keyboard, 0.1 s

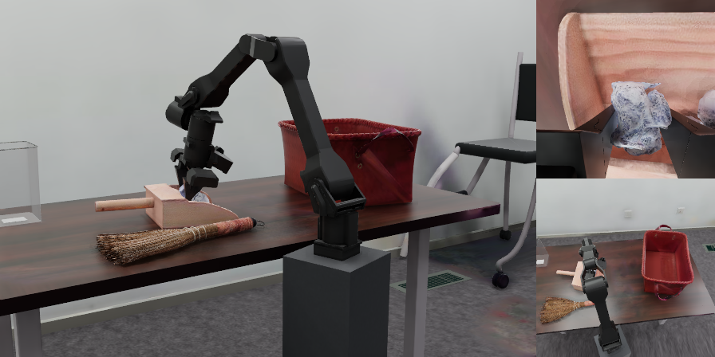R -185 302 1357, -23 97 10, 37 18 -91, 33. Camera 338, 0 19 98, 100 0 0

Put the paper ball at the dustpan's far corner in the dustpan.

> a3 s1 x33
